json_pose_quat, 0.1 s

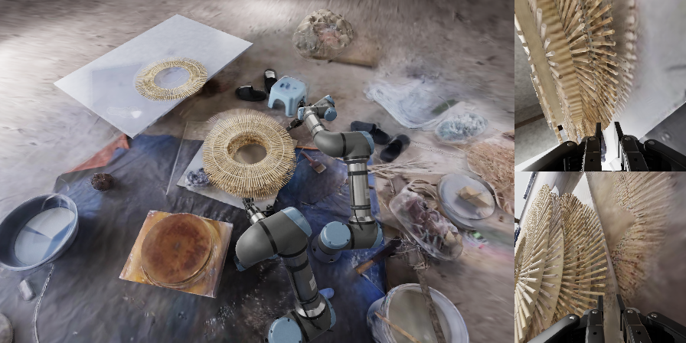R 544 -793 65, 54 62 -57, -3 -67 -75, 18. L 478 -190 81, 79 -44 -43, -23 44 -87, 18. Camera 73 271 1284, 31 -46 -83, -83 -55 -1
{"right": {"position": [0.544, -0.793, 0.065], "rotation": [0.389, -0.877, 0.127, -0.251], "gripper": 0.018}, "left": {"position": [0.478, -0.190, 0.081], "rotation": [0.332, -0.324, 0.782, -0.416], "gripper": 0.018}}

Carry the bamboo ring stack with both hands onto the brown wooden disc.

{"right": {"position": [0.565, -0.795, 0.063], "rotation": [0.413, -0.862, 0.125, -0.266], "gripper": 0.019}, "left": {"position": [0.479, -0.194, 0.074], "rotation": [0.336, -0.306, 0.788, -0.415]}}
